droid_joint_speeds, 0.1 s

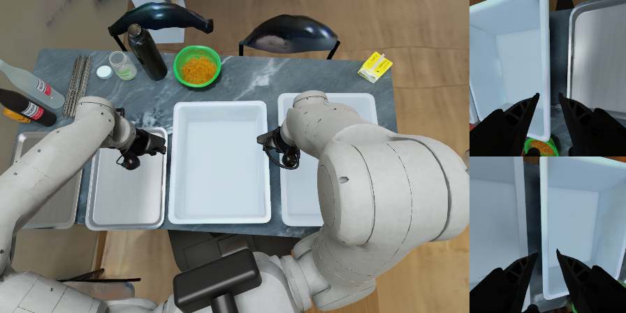R joints -111 89 73 -127 2 -33 -16, 304 -231 204, 6 19 -98, 32 93 20, 40. L joints 148 56 -134 -92 19 -57 -22, 419 103 203, -9 -27 -96, 32 91 -28, 39. Camera 141 -61 970, 23 -7 -97, -33 -94 -2

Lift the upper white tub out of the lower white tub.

done
